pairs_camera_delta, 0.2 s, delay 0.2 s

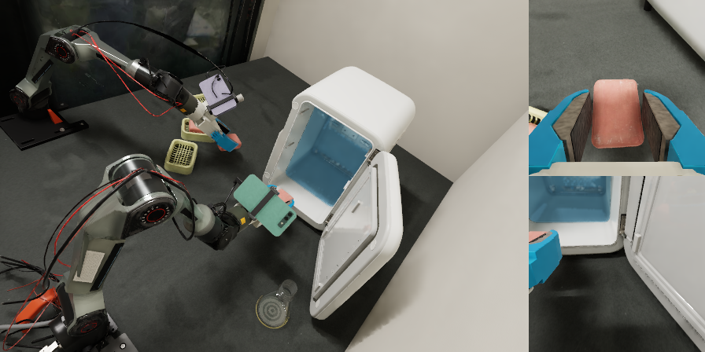R 46 64 945, 49 -14 86, 73 60 -32, 52. L -119 -123 1090, 43 33 84, 46 73 -51, 55. Camera 786, 27 -67 -69

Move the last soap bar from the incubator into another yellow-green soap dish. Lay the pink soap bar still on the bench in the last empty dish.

R: position x=-47 y=-21 z=-19 rotation rx=+4.1 ry=-2.4 rz=-4.2 grip=-11 | L: position x=-7 y=-41 z=+13 rotation rx=+0.1 ry=+0.5 rz=-1.9 grip=-14
